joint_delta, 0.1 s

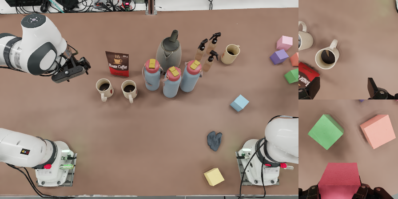R joints -29 15 -10 -123 -20 140 -84, 437 -925 141, -11 -26 -96, 88 -47 3, 54. L joints -15 -31 -13 -150 -7 120 135, 332 358 263, 1 1 -100, -39 92 0, 85. Camera -89 8 1036, 36 2 -93, -1 -100 -2

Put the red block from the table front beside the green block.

R473600504555528532474460 L500500500500500500500501
